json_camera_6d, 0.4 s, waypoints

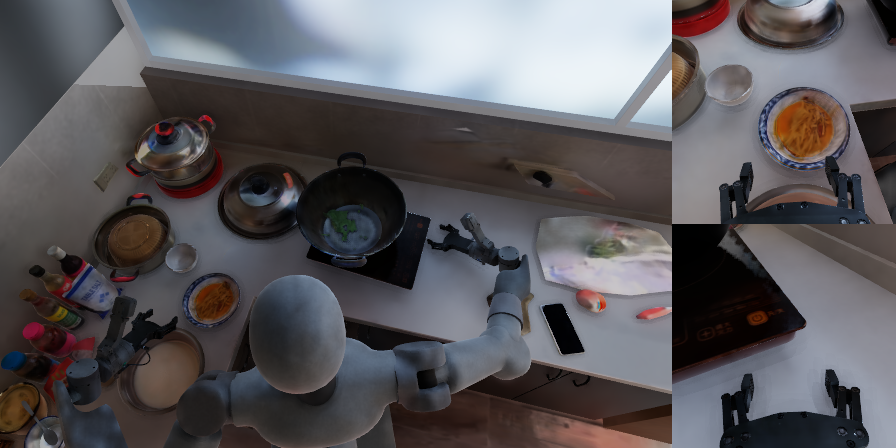R 356 39 1396, -69 -31 65, 65 -65 39, 70. L -479 257 1091, 25 -34 91, 96 23 -18, 70. Camera 1235, -3 -53 -85
{"right": {"position": [0.356, 0.039, 1.396], "rotation": [-0.304, -0.696, -0.650, 0.655, -0.648, 0.389], "gripper": 0.070}, "left": {"position": [-0.479, 0.257, 1.091], "rotation": [0.147, -0.912, -0.383, 0.958, 0.228, -0.176], "gripper": 0.070}}

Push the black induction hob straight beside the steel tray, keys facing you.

{"right": {"position": [0.341, 0.033, 1.402], "rotation": [-0.305, -0.696, -0.651, 0.654, -0.649, 0.388], "gripper": 0.070}, "left": {"position": [-0.479, 0.257, 1.091], "rotation": [0.147, -0.912, -0.383, 0.958, 0.228, -0.176], "gripper": 0.070}}
